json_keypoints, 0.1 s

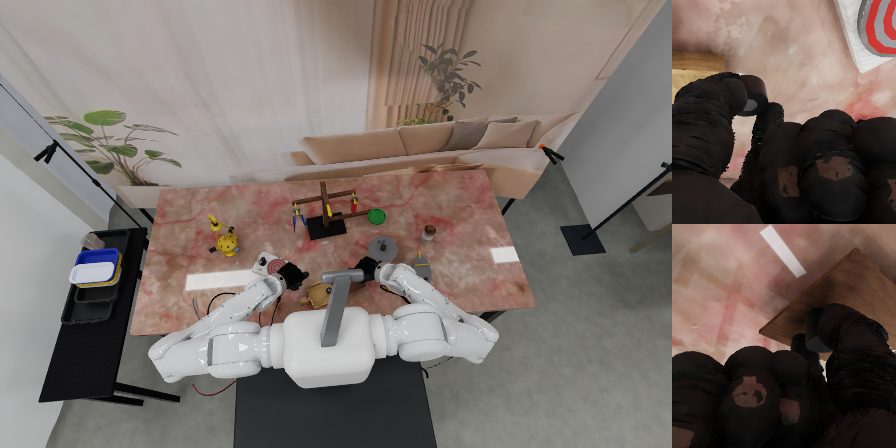R 350 -127 41, -21 44 -87, -90 -43 0, 18, tips 15 -131 195, 10 -162 195, 8 -122 129, 21 -120 123, 32 -118 111. L 340 110 71, -13 -28 -95, 92 -40 -1, 21, tips -5 125 187, -7 162 189, -1 122 125, 9 123 120, 18 125 100. Camera -197 -17 1426, 50 -3 -86, -9 -100 -2
{"right": {"points": [375.8, -179.4, 146.1, 367.3, -118.5, 41.3, 333.4, -134.7, 41.4], "thumb": [15.4, -131.0, 195.5], "index": [9.8, -162.4, 195.3], "middle": [8.2, -121.7, 129.4], "ring": [21.2, -120.3, 123.2], "little": [31.5, -117.8, 111.1]}, "left": {"points": [356.0, 144.2, 184.8, 358.8, 102.1, 70.6, 321.1, 118.6, 71.0], "thumb": [-5.1, 124.7, 187.3], "index": [-6.9, 162.0, 189.4], "middle": [-0.9, 121.7, 125.4], "ring": [8.8, 122.9, 119.8], "little": [17.8, 124.8, 100.5]}}

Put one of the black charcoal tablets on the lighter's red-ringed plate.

{"right": {"points": [376.0, -179.8, 145.9, 360.3, -122.2, 41.2, 340.6, -131.6, 41.3], "thumb": [14.7, -131.2, 195.6], "index": [9.6, -162.9, 195.5]}, "left": {"points": [375.9, 172.7, 187.2, 372.1, 135.0, 72.7, 349.6, 144.6, 72.9], "thumb": [-5.2, 124.8, 187.3], "index": [-7.0, 162.1, 189.5]}}
